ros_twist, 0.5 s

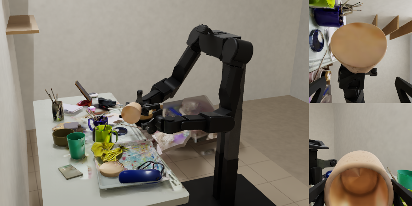R 505 45 174, 51 79 33, 84 -55 0, 84. L 475 138 173, 42 -91 3, 2 4 100, 99. Camera 990 1686 833, -32 -88 -34, -94 34 0

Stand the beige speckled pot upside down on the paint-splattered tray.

right_twist: {linear: {x: 0.001, y: -0.001, z: -0.001}, angular: {x: 0.00, y: 0.00, z: 0.01}}
right_gripper: {position: 0.043}
left_twist: {linear: {x: 0.000, y: -0.001, z: 0.000}, angular: {x: 0.00, y: 0.00, z: 0.00}}
left_gripper: {position: 0.099}
